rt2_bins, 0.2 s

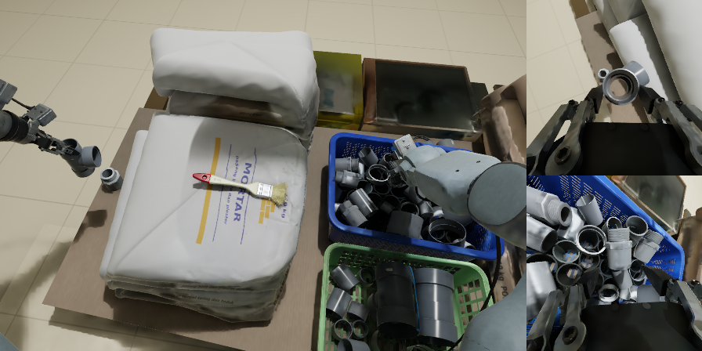R 698 -373 203, 48 -24 -84, 35 -83 43, 77. L 553 596 348, 38 -14 -92, -35 -94 0, 56. Camera 110 -5 1036, 53 8 -84, 14 -99 0

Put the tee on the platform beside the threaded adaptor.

0 131 127 123 128 128 128 64 134 128 108 129 127 128 218
